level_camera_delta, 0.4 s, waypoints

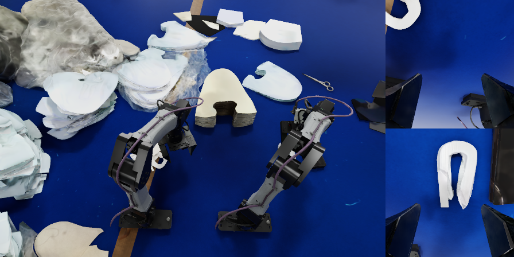R 412 868 464, -2 96 28, 100 3 -4, 86. L -61 874 425, 0 100 -1, 93 1 37, 86. Camera 969, -1 84 54, 100 1 0

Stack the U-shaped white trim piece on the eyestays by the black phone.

R503487504506500497501 L500500500500500500501
